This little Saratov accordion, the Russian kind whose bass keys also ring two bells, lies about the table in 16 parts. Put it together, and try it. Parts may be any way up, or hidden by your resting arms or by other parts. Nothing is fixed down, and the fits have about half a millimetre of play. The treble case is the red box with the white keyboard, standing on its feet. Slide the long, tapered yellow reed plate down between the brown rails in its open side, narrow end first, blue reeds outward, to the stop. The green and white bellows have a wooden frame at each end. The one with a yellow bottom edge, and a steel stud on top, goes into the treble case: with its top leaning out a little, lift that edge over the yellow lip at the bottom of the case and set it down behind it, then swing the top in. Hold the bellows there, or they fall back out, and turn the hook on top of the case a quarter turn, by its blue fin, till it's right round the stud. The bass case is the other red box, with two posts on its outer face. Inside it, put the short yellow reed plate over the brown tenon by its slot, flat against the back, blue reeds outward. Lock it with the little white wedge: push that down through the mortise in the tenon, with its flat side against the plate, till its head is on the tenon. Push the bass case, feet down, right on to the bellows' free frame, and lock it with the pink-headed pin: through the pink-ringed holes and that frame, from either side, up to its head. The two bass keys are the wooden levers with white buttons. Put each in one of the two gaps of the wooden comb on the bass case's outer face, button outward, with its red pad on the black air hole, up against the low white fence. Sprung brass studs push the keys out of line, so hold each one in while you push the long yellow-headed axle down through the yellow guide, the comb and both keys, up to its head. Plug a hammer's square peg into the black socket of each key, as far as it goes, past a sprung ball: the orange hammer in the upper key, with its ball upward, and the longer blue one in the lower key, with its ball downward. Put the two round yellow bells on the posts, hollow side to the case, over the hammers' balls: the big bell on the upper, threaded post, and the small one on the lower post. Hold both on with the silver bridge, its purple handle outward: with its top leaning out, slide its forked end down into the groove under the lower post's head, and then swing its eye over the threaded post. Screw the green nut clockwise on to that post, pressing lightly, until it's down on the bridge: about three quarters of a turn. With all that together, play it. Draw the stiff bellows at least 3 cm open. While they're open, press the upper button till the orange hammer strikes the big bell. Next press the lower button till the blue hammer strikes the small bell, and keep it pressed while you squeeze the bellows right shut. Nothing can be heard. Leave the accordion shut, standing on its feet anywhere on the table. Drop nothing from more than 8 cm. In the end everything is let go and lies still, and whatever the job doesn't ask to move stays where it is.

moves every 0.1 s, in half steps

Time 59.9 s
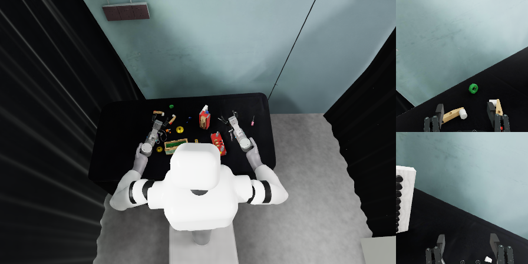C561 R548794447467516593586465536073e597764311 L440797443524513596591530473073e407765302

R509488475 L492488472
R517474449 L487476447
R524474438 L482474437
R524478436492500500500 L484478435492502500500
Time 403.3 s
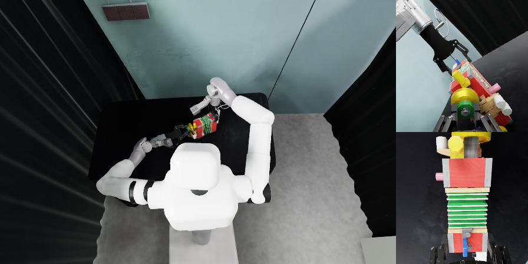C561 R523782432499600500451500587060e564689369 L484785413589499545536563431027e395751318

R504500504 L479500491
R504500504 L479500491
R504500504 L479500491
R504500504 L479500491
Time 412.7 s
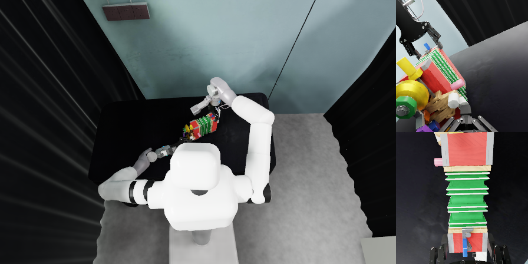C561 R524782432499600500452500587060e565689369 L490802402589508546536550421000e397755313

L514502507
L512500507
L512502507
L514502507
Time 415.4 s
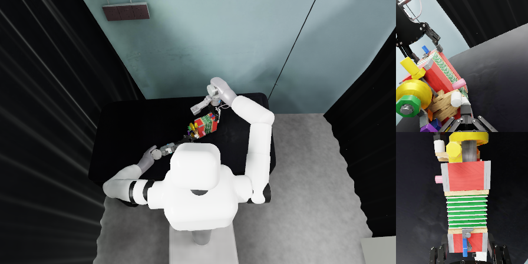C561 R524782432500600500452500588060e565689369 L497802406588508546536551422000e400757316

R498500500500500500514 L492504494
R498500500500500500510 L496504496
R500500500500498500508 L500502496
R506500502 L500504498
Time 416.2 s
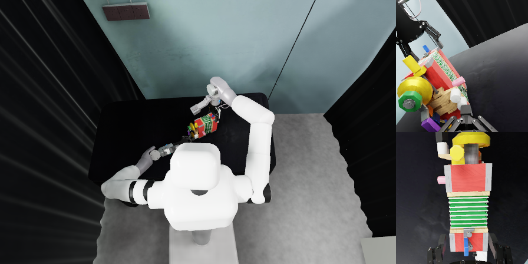C561 R524779432500600499451501587069e564688368 L494802404589508546536550421000e399756315

R500450504 L465500482
R498470504 L481500489
R498476502 L485498491
R498476500 L483496491
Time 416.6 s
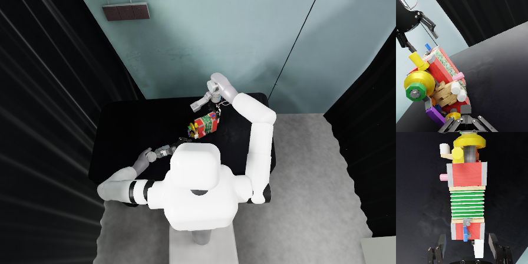C561 R524773432500600500451500587069e565685367 L489801401589509546536550421000e396754313

R498472502 L481498491
R498478502 L486500493
R498480502 L488500495
R498482502 L488498495
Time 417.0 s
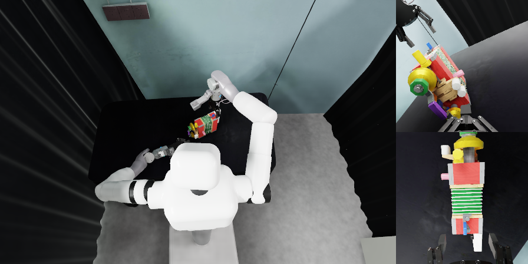C561 R524770432500600500451500587069e565683367 L486801400589509546536550421000e394753311

R498482502 L488498495
R498482502 L490498493
R498486502 L494500494
R498492502
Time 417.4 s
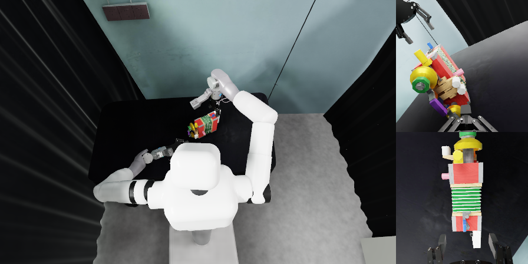C561 R524767432500600500451500587069e565682366 L485801399589509546536550421000e393752310

R498496502e494490498
R498496502e494492498
R502496504
hold
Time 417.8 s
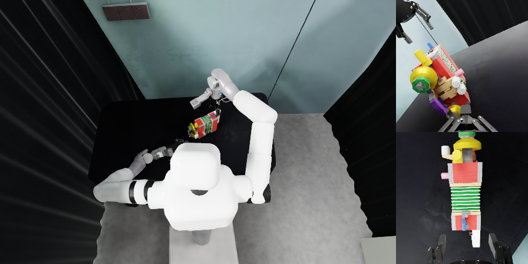C561 R524767432500600500451500587069e565681366 L485801399589509546536550421000e393752310

hold
hold
hold
hold
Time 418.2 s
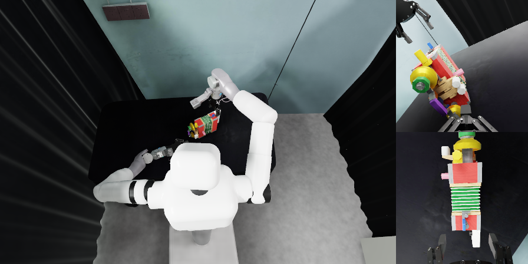C561 R524767432499600500451500587069e565681366 L485801399589509546536550421000e393752310

hold
hold
hold
hold
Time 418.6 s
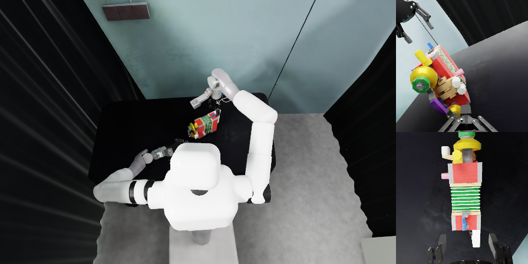C561 R524767432499600500451500587069e565681366 L485801399589509546536550421000e393752310

hold
hold
hold
hold
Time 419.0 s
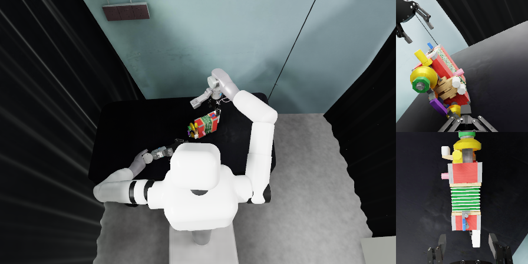C561 R524767432499600500451500587069e565681366 L485801399589509546536550421000e393752310

hold
hold
hold
hold
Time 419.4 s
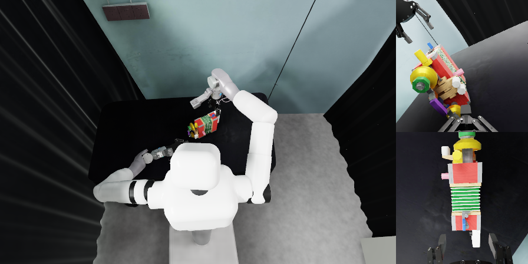C561 R524767432499600500451500587069e565681366 L485801399589509546536550421000e393752310

done
